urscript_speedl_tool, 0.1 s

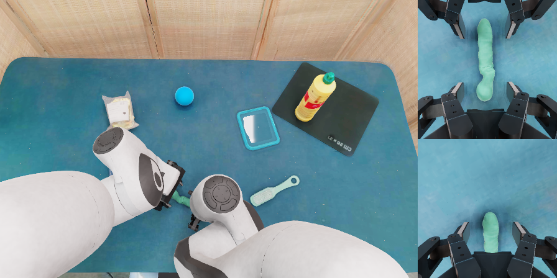R -6 834 106, -12 99 5, -44 -1 -90, 61. L -89 834 147, 30 94 -16, -45 0 -90, 61. Camera 857, 2 93 36, 100 -2 0

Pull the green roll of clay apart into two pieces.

speedl(in_tool([0.000, 0.000, 0.000, 0.00, 0.00, 0.00]), a=5) # right
rq_move(84) # right
speedl(in_tool([-0.002, -0.001, 0.004, 0.00, 0.00, 0.00]), a=5) # left
rq_move(84) # left
